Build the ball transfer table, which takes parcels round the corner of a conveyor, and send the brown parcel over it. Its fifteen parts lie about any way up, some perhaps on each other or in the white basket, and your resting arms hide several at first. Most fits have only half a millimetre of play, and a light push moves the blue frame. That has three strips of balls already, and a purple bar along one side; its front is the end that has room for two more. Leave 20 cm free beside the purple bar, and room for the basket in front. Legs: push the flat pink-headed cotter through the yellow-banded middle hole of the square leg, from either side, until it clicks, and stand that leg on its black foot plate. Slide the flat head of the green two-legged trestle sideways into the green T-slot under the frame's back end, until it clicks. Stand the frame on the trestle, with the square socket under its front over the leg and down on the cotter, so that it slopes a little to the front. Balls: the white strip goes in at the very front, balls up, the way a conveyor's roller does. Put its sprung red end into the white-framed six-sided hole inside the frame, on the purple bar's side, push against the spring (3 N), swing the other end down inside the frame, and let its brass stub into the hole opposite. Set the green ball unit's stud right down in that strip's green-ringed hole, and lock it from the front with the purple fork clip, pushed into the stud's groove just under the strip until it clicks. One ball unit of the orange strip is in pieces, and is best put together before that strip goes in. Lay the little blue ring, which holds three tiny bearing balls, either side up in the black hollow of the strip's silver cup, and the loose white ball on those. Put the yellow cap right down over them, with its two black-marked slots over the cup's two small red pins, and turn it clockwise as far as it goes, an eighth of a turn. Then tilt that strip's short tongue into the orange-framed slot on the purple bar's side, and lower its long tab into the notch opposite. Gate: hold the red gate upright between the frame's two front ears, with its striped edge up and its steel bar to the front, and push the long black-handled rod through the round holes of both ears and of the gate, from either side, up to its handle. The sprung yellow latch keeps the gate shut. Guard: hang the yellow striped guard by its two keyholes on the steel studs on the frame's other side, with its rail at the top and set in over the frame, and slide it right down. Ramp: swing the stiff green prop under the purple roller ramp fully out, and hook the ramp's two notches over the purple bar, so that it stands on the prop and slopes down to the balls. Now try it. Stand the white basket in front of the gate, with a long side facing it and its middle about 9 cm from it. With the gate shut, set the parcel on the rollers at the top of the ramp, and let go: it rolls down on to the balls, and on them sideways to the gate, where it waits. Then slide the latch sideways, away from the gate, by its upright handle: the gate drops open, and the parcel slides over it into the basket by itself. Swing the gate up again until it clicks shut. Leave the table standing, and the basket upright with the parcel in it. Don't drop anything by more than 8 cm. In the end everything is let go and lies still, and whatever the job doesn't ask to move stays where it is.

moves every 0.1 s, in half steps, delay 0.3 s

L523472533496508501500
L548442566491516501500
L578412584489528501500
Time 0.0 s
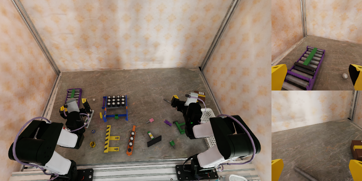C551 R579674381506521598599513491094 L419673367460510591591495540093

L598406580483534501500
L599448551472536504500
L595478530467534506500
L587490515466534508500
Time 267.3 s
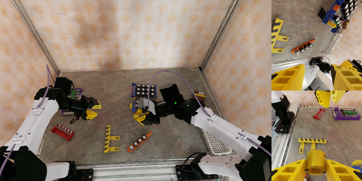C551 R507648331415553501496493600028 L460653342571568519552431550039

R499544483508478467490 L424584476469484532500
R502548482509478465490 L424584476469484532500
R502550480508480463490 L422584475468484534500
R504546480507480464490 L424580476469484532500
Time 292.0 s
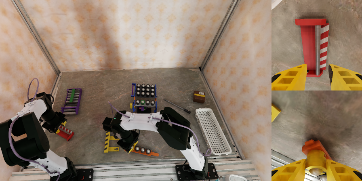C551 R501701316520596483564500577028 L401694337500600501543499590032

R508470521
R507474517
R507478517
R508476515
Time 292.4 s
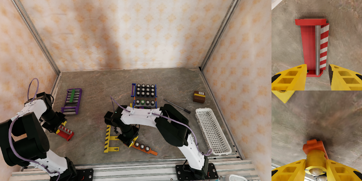C551 R501701321521596483563500577028 L402694337500600501543499590032

R506480513
R506486513
R506492513
R506492513
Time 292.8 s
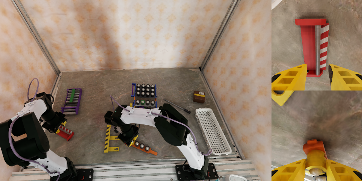C551 R502702322522596483562500578028 L402694337500600501543499590032

R506492513
R506492513
R506492513
R505492512
R504492508
R503492503
R500492500
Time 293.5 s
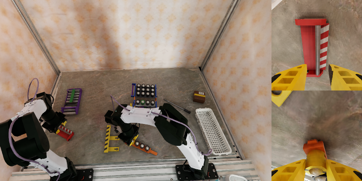C551 R502702322522596483563500578028 L402694337500600501543499590032

R500492500
R501492498
R501492498
R499492496
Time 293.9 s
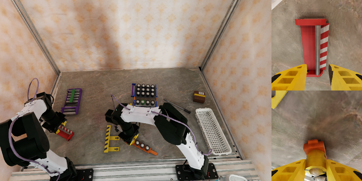C551 R502702324522596483563499578028 L402694337500600501543499590032

R499492496
R499494496
R499494496
R499494496
R499494497
R499500497
R499506497
R499508497
R499508497
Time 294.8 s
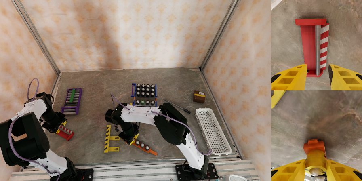C551 R503701324523596483563499578028 L402694337500600501543499590032

R499506497
R499506497
R499508497
R499506497
R499506497
R499506497
R501506498
R500506500
R500504500
R500504500
R500504500
R500504500
R500504500
R500504500
R500504500
R500504500
R500504500
R489504507500508500490
R480502517498516499490
R471502524498524499490
R462502532500530500490
R459502535501532503490
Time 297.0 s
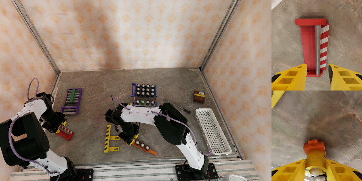C551 R503702324523596483563499578028 L402694337500600501543499590032

R459502535501532503490
R462500532499532502490
R466500529500530500490
R471502524500526500490
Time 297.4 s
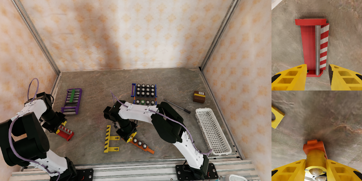C551 R498702328521596481572498569028 L402694337500600501543499590032

R480502517498520499490
R482502515498518499490
R480500517498518499490
R477500520500518500490
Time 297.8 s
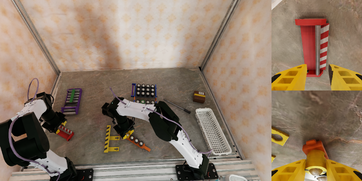C551 R495702331519596479579498562028 L402694337500600501543499590032

R479500521499518502490
R484500516498516499490
R488502513498514499490
R491502510498510499490
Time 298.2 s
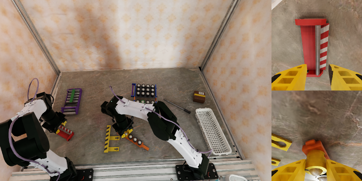C551 R493702333518596478582498558028 L402694337500600501543499590032

R492502506498508499490
R492502506500506500490
R492502506500506500490
R494502506
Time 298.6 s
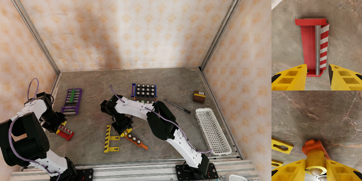C551 R492702334517596478584498555028 L402694337500600501543499590032

R496502505
R497502503
hold
hold
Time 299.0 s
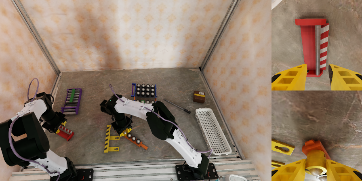C551 R491702334517596477585498553028 L402694337500600501543499590032

hold
R497494503501510503490
R495488503501520504490
R497494501501526503490
R498500499499528502490
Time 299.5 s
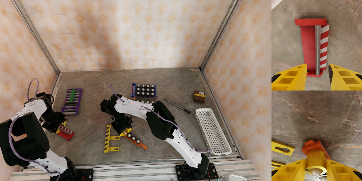C551 R491702334517596477585498552028 L402694337500600501543499590032

R501504496500524500490
R501502496502516501490
R501502496502510501490
hold
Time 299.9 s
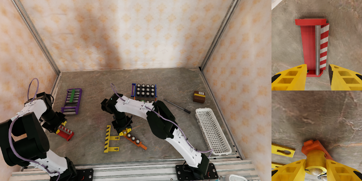C551 R491702334514596474591498542028 L402694337500600501543499590032

hold
hold
hold
hold
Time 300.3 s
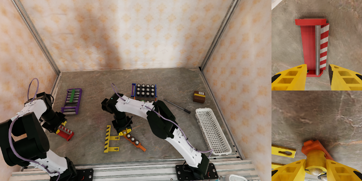C551 R491702334513595473593497537028 L402694337500600501543499590032

hold
hold
hold
hold
hold
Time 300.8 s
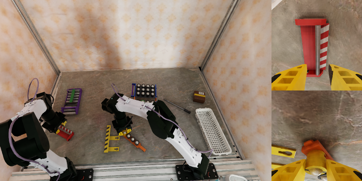C551 R491702334513595473593498537028 L402694337500600501543499590032

hold
R503504499502500501516
R503502499502498501516
R501492503502498501515
R500472506
R499448510503498503500
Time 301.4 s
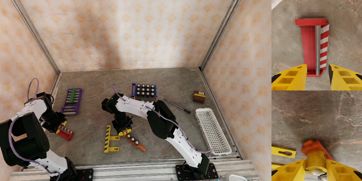C551 R491703334513596473593498537042 L402694337500600501543499590032

R498428514505498504500
R506406500508490507500
R516390484512484508500
R521378473515478511500
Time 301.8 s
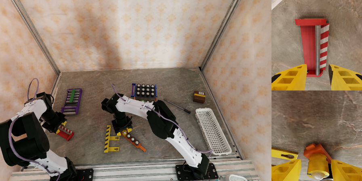C551 R489701336510596475593500536043 L402694337500600501543499590032

R536380459520470515500
R543398444524462516500
R550432436528458517500
R541454444533456523500
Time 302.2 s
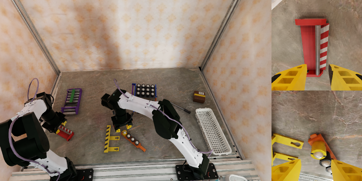C551 R490691336505598480592503538043 L402694337500600501543499590032

R542478453536458526500
R539490462537458529500
R519488481532466525500
R512496487531470527500
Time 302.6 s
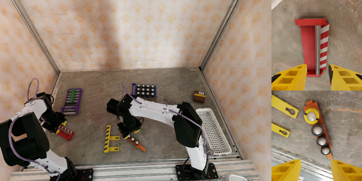C551 R501684324503599489585503553043 L402694337500600501543499590032

R515508486531470527500
R528516477530470524500
R508498488524476522500
R494492500524480522496
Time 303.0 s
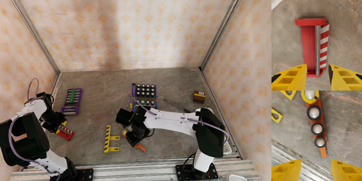C551 R509687318496600500576503565043 L402694337500600501543499590032

R491496503522482522500
R503502497520482517500
R503498497518484516500
R494490500516486516500
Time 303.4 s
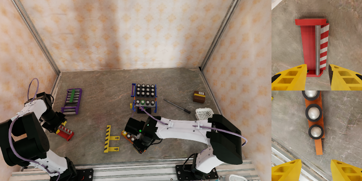C551 R515692314490599507571502571041 L402694337500600501543499590032

R491488501516486516500
R491486501515486513500
R494488500515486513500
R494488500515488511500
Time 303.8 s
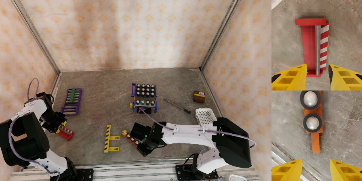C551 R519696312488599510568501573039 L402694337500600501543499590032

R494488500513488511500
R489484503513488511500
R486480506512490510500
R484476505512490510500
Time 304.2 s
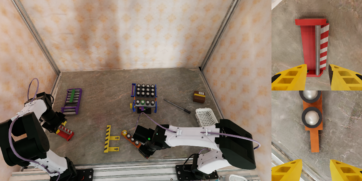C551 R521698311485598512566501575039 L402694337500600501543499590032

R484476505510490509500
R486476504510492509500
R486476504510492509500
R488480505508494507500
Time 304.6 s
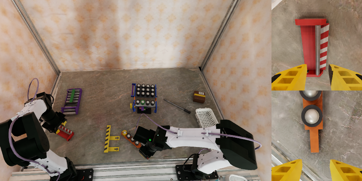C551 R521698311484598513565501576039 L402694337500600501543499590032

R492490504505496504500
R497496503
R497498501
hold
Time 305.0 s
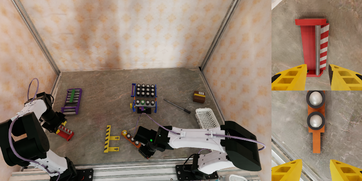C551 R519696311481597515563500577039 L402694337500600501543499590032

hold
R495516503 L499516502
R492530506 L501530503
R493542508500502500500 L501540503
R501542504 L499536502
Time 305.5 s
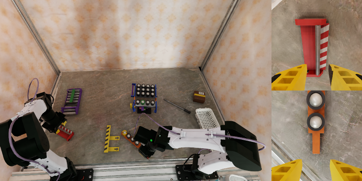C551 R519695312480597516563500578039 L402694337500600501543499590032

R501540504 L498532506
R500536506 L495528509
R500536506 L498530508
R505538506497502495500 L498530506
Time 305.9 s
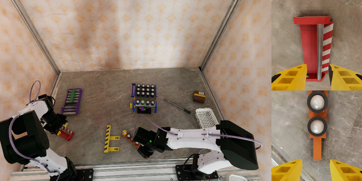C551 R517699312478596517562500578039 L402698337501600499543500590032

R505536506 L498528506
R505536504 L498528506
R506536502497502495500 L498526506
R508530502497502495500 L498520506
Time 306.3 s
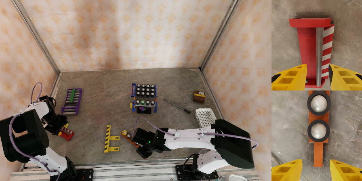C551 R516702313477596517562500578039 L402702337501600500543500590032

R508524502497502495500 L498516506
R508520502497502495500 L499512504
R510520501496502492500 L499512502
R513520500496502492500 L500512500
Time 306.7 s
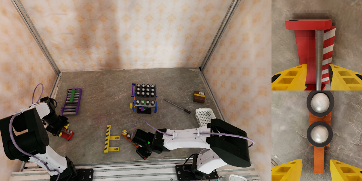C551 R515704313477596518562501578039 L402704337501600500543500590032

R513520500496502492500 L500510500
R511516499497502495500 L500508500
R508510501 L499504502
R506506500
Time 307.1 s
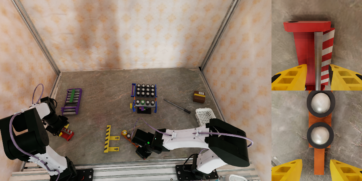C551 R516705313478596517562500578039 L402704337501600500543500590032

hold
hold
R502502501501502498461 L500500500500500500468
R501500503501500498461 L502500501500500500468
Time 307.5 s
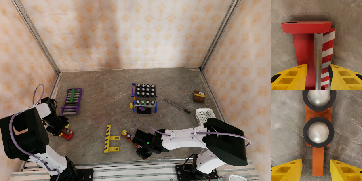C551 R516706313479596517562500578039 L401705338500600501543499590032

R500484500500500500484 L503486499498500499488
R500470500500500500487 L503470499498500499492
R500440500498500499487 L503440499498500499492
R497408501500500500487 L503410499498500499492
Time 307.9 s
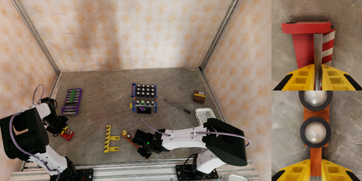C551 R517706313480596517562499578014 L401705338500600501543499590009

R496414501 L499416504
R487432502502500507490 L499434504
R489456501502500507490 L504460495
R491466501502500507490 L506472494
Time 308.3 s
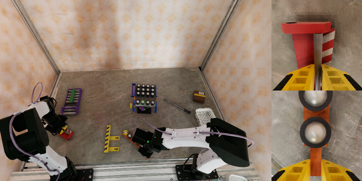C551 R518702313483597516563498578014 L401700338501600499543500590009

R484466503503500509490 L503472499
R482464505503500509490 L501472503
R479466506503500511490 L498472506
R482474505503500509490 L498478508
